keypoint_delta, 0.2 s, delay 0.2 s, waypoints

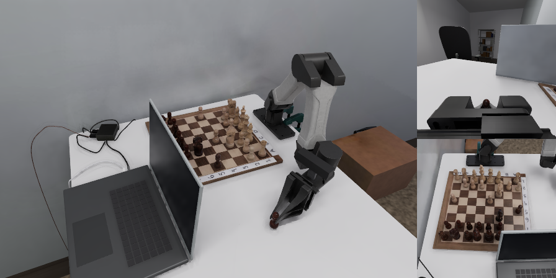R 171 608 443, -77 4 -63, -63 -6 77, 14. Camera 644, 0 62 78, 100 0 0

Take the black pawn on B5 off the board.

R500496492488491513506494493
